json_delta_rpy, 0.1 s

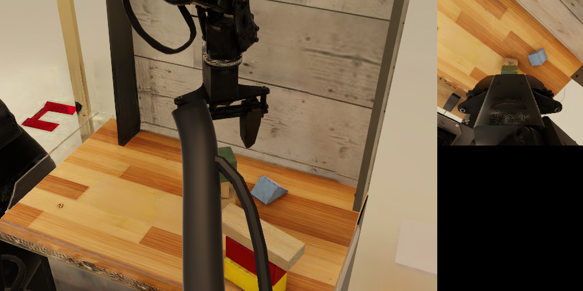R 306 -52 109, -1 0 -100, 57 -82 0, 44. Camera -144 -227 453, 75 30 -59, 37 -93 0

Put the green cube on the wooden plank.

{"arm": {"position": {"x": -0.3, "y": 1.2, "z": -8.8}, "rotation": {"roll": 0.2, "pitch": -0.3, "yaw": -0.2}}}
